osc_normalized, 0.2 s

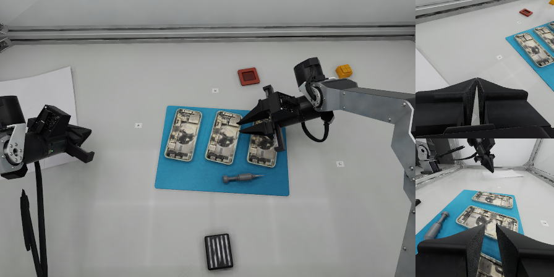R 406 -69 44, -4 86 -51, 100 8 5, 21. L 389 313 55, 58 -31 -75, -51 -86 -3, 4. Camera 106 23 636, 41 0 -91, -1 -100 0

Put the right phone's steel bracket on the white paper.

[0.000, 0.000, 0.000, 0.000, 0.000, 0.000, 0.54, 0.023, 0.181, -0.017, -0.007, -0.005, 0.078, 0.99]
